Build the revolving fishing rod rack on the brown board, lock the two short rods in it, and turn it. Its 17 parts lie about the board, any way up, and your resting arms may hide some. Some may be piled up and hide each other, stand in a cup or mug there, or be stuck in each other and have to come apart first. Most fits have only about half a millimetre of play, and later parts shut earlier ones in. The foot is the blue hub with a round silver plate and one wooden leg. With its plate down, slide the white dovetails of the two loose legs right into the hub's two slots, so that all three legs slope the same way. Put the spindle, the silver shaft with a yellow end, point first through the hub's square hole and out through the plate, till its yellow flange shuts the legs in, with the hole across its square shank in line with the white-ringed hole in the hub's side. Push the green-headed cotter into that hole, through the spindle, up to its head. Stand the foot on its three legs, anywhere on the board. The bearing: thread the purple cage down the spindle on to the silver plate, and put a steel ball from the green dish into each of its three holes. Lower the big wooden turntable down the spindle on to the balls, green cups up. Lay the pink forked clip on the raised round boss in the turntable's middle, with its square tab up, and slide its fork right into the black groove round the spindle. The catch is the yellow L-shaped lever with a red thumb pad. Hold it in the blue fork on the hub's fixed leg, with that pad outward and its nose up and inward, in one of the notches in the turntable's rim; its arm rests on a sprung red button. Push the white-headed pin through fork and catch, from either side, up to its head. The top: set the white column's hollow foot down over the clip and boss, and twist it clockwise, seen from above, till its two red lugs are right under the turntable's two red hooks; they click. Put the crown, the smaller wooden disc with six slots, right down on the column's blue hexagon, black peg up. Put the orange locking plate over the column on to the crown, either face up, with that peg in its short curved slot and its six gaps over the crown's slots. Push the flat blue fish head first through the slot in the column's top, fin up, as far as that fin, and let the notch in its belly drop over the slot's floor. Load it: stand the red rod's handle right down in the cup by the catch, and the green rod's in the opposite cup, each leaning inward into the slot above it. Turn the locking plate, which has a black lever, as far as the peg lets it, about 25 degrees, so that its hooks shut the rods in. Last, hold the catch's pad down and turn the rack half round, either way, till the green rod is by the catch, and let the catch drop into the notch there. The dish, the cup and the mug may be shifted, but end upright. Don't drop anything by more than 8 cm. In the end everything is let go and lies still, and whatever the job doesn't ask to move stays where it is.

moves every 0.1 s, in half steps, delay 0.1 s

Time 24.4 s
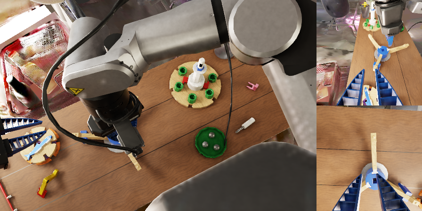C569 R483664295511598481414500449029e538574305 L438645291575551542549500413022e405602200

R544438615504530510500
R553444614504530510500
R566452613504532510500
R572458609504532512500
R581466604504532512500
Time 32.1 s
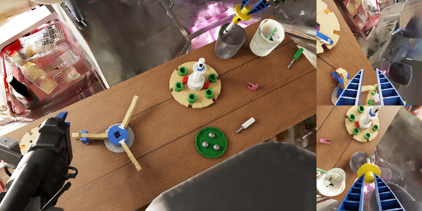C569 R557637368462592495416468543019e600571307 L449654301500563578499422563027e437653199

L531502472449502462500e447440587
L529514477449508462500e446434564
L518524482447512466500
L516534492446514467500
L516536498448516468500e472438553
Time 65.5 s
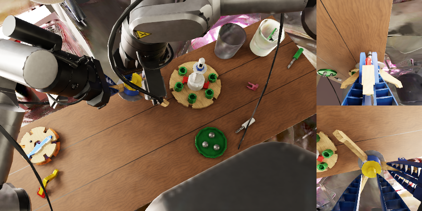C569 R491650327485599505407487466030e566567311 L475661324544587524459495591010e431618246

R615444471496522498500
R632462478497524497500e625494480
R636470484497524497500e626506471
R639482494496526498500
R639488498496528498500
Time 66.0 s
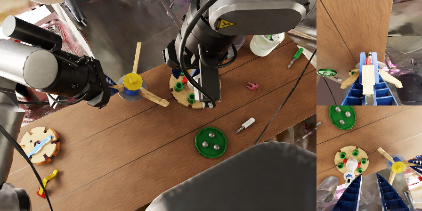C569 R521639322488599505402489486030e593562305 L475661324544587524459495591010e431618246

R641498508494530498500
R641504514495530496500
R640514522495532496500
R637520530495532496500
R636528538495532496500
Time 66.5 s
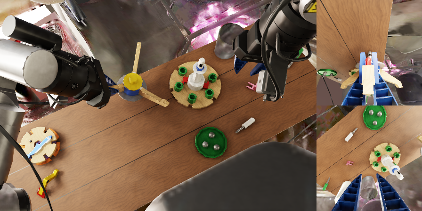C569 R556639326492600504401491512030e618565291 L475661324544587524459495591010e431618246

R633532545497532497500
R627542554497534497500
R620548560495534496500
R614556566495532496500
R609562572498532495500
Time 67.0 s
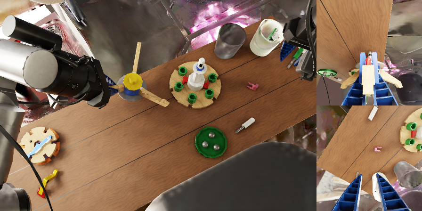C569 R587649339495600503408495539030e626569284 L475661324544587524459495591010e431618246

R598570577498530495500
R591576580498528495500
R575588582498526495500
R564598582496526494500
R539562546498514495500e467554549
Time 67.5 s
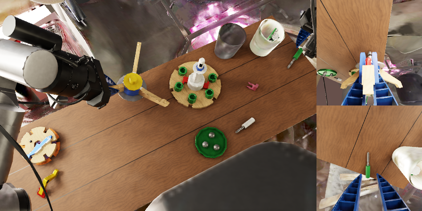C569 R607667360498600502420497560030e619573294 L475661324544587524459495591010e431618246

R523522514500506496500e498534510
R504502500
hold
R504500500
R504498502
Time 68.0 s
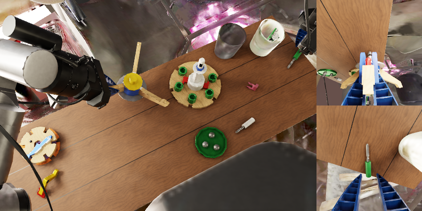C569 R611673363500600501422499563030e615579300 L475661324544587524459495591010e431618246

hold
hold
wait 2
R502520501
R504542502500498500500
R501546498
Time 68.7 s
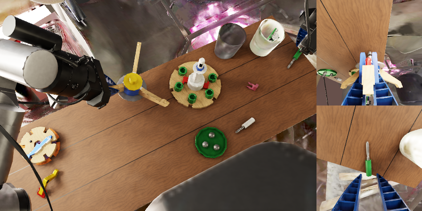C569 R611675364500600502423499563030e615579300 L475661324544587524459495591010e431618246

R502536496
R498520499500500500470
R499510497500500500470
R496504498500500500482
R497504497499500502489
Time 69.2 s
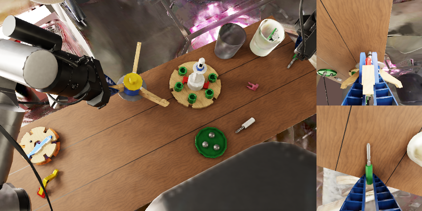C569 R612680364500600502422499563012e614582301 L475661324544587524459495591010e431618246

R497502497499500502489
R499502497500500500489
R497482497
R499458497
R498466504
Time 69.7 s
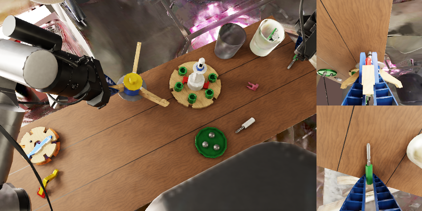C569 R612678363501600502422499563012e614581300 L475661324544587524459495591010e431618246

R498486506
hold
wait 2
R481468456498494504490 L501466472497522497490
R463438410498490506490 L501432444495542491490
R447424392499486508490 L495430422496556483490
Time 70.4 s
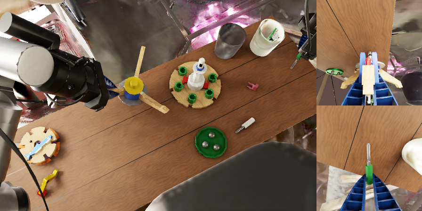C569 R610672358499600501421499561012e618577296 L476657319548586517470498595010e430616246

R437426395499482508490 L494450405495566481490
R420432405498480510490 L492464387496566477490e476484484
R407438415500478511490 L496464382499564471490e464482472
R387450432499476513490 L491484427498536484490
R376460445499474513490 L496500479499508497490
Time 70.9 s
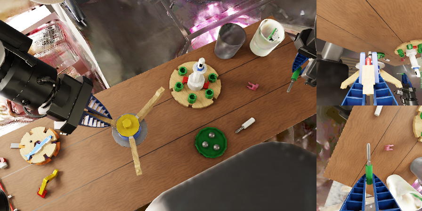C569 R591655333492600498413493549012e627567280 L475645294564575484525499597010e426610244

R362472461501472513490
R358480472500472515490 Le488476493
R355488484500472515490 Le486468492
R355494491501474513490 L494500500
R353498494501474513490 L500500500
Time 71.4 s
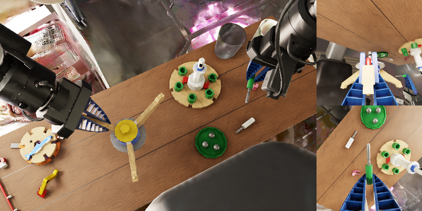C569 R557650326480598495406483528012e621569289 L475645292564575483527499596010e423607243

R354498499500474515490e433544581
R355500501502474516490e426554576 Le489470495
R353506494500476517490 Le487464495
R355502491502476516490 L494500500
R356498493504474517490
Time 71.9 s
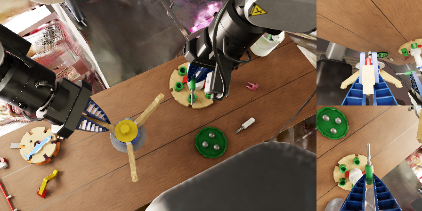C569 R520651325470595491405470506012e603578307 L475645292564575483527499596010e422603242

R365496488504476517490
R377496484503478514490 Le494474498
R389492474504478512490 Le493470497
R397490471505480515490e431528515
R418490462505484513490e451524508
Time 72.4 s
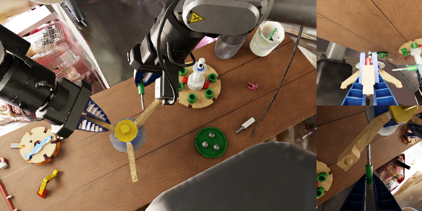C569 R489650321460591487410458486012e583584315 L475645292564575483527499596010e421600242

R439492454502486512490
R468494467500490504490
R489498489 Le498484499
Le498486499
hold
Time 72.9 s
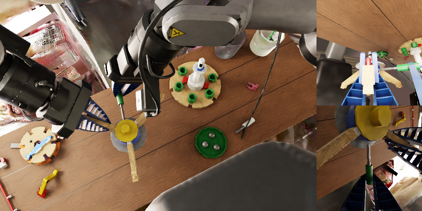C569 R479648314456589485414454478012e576587316 L475645292564575483527499596010e421599241

hold
hold
R499500502498500499490
R499500502495498496490
R499498497495500496490
R498498495
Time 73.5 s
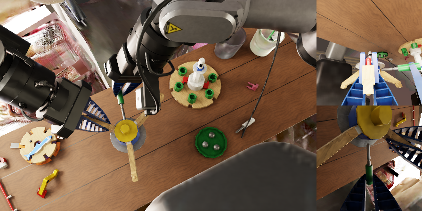C569 R479649314458589484413455478012e575587316 L475645292564575483527499596010e421598241

R501498492
R503500493
hold
hold
hold
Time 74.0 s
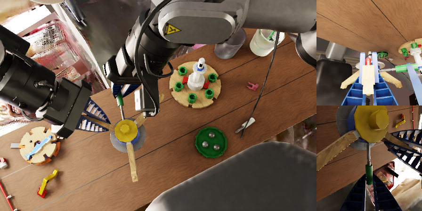C569 R479648313458589483413455479012e574587316 L475645292564575483527499596010e421598241

hold
R503500499499500497490
R502500496
R500500494
R502500490
R503500488
R504500491
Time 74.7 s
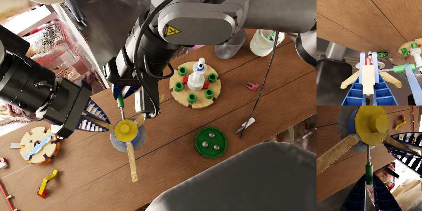C569 R479648312459590483413456479012e574587316 L475645292564575483527499596010e421598241

R501500492
R501500492
R502500490
R502500490e503488499
R502500490e503488499
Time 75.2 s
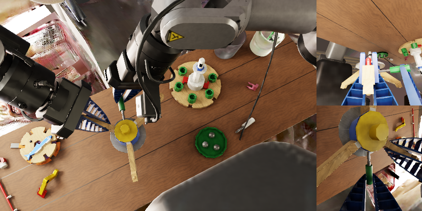C569 R480648310459590483413456479012e575586316 L475645292564575483527499596010e421598241

R503500493
R501500492
R502500490
R503500488
R502500490
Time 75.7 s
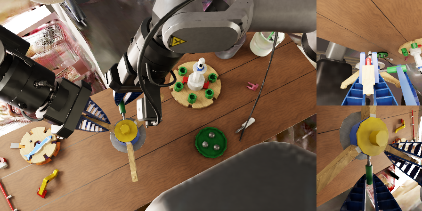C569 R480648308459590483413456479012e576585316 L475645292564575483527499596010e421598241

R500500494
R500500494
R501500492
R502498490
R502498490
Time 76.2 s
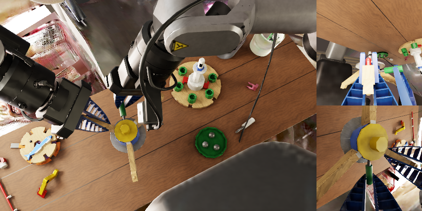C569 R481648306459590483413456479012e576585316 L475645292564575483527499596010e421598241

R500500494
R500500494
R501500492
R502500490
R502500490
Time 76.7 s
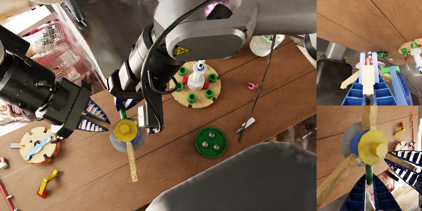C569 R481648305459590483413456479012e577584316 L475645292564575483527499596010e421598241

R501500492
R501498492
R501498492
R502500490
R502500490
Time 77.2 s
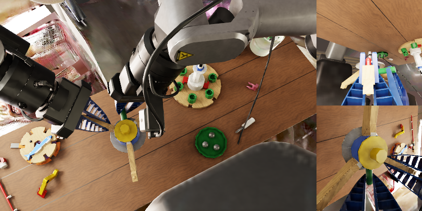C569 R482648303459590483413456479012e577584316 L475645292564575483527499596010e421598241

R501500492
R502500490
R503500488
R503500486
R502500484
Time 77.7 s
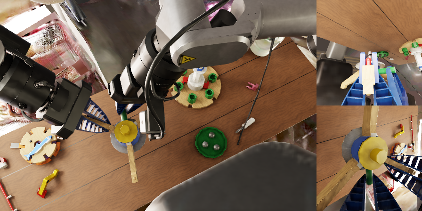C569 R482648302458590484413456480012e578584316 L475645292564574482527499596010e421598241

R502502484 L498502504
R503502486 L498502506
R500500500500500500490 L500502506
L498502506
L498502506
L498502504
L498502504
R500500496500500500514
R500500496500500500514
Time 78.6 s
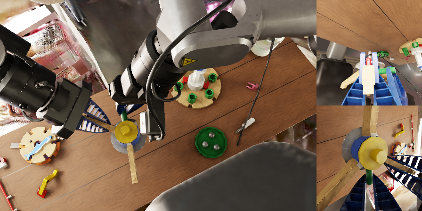C569 R482648302458590485413456480013e578584316 L475645292564574482528499596010e421598241

R502500496500498500512
L500498496
L502498496
hold
hold
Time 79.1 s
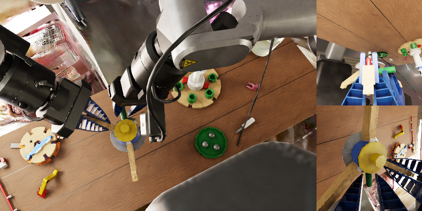C569 R482648302458589484413456479025e578583316 L475645292564575483527499596010e421598241

R509482506
R517464507
R521452513
R524452514499498502500
R524462516499496502500
R521472517500496504500 Le498482499
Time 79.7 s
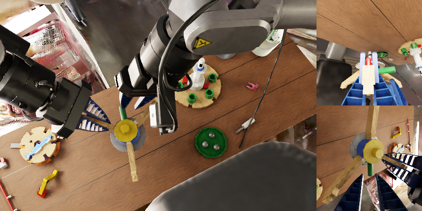C569 R487640303459589483413456479025e582580315 L475645292564575483527499596010e421598241

R520478515 Le498480499
R522480515498496504500 L493504501
R522480515497494503500 L511490509528516505490
R525482519497496503500 L526478517555532509490
R524482516498496504500 L528472516565538511490
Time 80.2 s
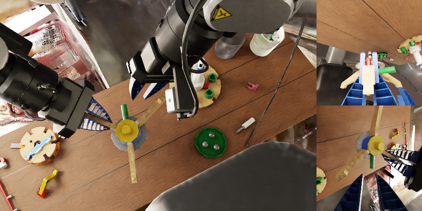C569 R493634307457588480416453475025e588579313 L477644294561578488534487593010e420595240

R524484516498496504500 L521478513562536512490
R523484518498494506500 L520484510560536512490
R525484519498494506500 L520486510560536512490
R528482520498494506500e527488487 L519488508560534512490
R530480521498492506500e527486487 L517488507558534511490e477516460
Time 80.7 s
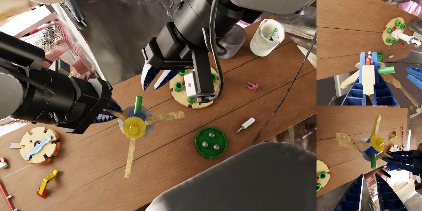C569 R499630311455586475419449471025e595579311 L482638298552583517564448557010e414592231

R537476530498490510500 L517490505557534513490e480522459
R543472533497488514500 L521490506559532513490
R561466551496480526500 L519490506560532516490
R575458565495470539500 L518492503559530515490
R562472566498474547500 L518494503559528515490
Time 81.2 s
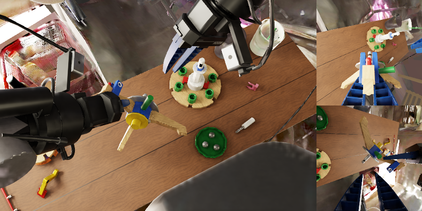C569 R510622318447577464436436458025e603579308 L486634302551572547581441502010e409597221

R537486552503478551500 L520496504560528518490
R504512528511482552500 L520496504561526520490e492536460
R477526514515486554500 L521496502559522520490e496544462
R457540489514490540500 L523496501558520522490
R444544477511496531500 L525496502560520522490
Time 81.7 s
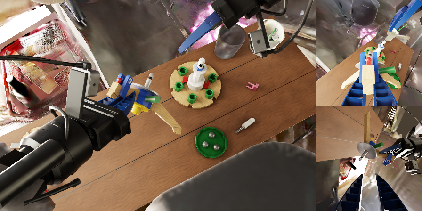C569 R513621327425551458480421442025e609588305 L489629306551546572586471458010e407605210

R463524479506498517500 L529496503559518524490
R489510489 L530500501557516523490
L534494501559514524490
L535494505559512526490
L525504502531508513490
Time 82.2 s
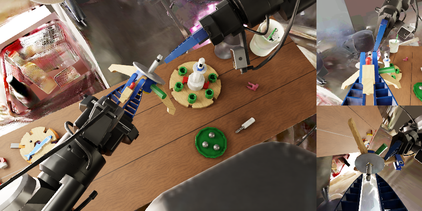C569 R507625325420544459489422439025e610593305 L493624310552512584581523446010e410622203

L517514494504506502490
L515512491
L516510492
L516510492
L516510492
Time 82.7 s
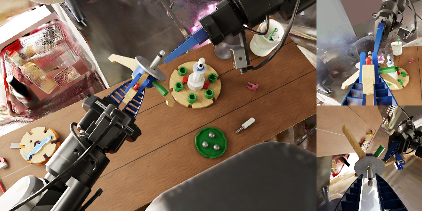C569 R507625325420544459489422438025e610593305 L494624310553507585580530448010e413628202

L511506494
L506504496
L503502497
hold
hold
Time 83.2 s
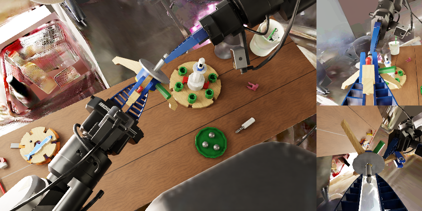C569 R507625325420544459489422438025e610593305 L495625310555507583579529446010e413628203

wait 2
R488510493
R476518484498498499500
R472522478
R473518482
R483510489498500499475
R494506493498500499475
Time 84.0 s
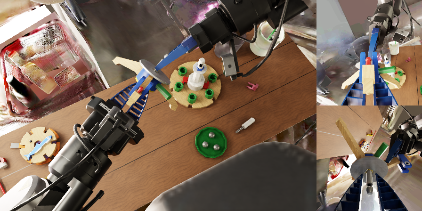C569 R501629322420544458489421439019e608595306 L496625309555507583579529446010e413628203

R501502498500500500487
R501500498500500500490
R499500497500500500490
R498500499498500499490
hold
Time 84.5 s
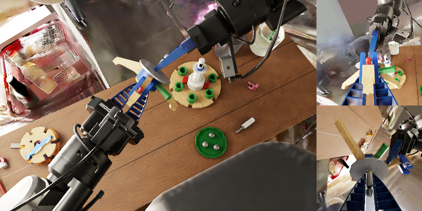C569 R501629321420544458489421439012e608595306 L496625309555508583579529446010e413628203

hold
hold
hold
L500500500500500500514
L500500500500500500512
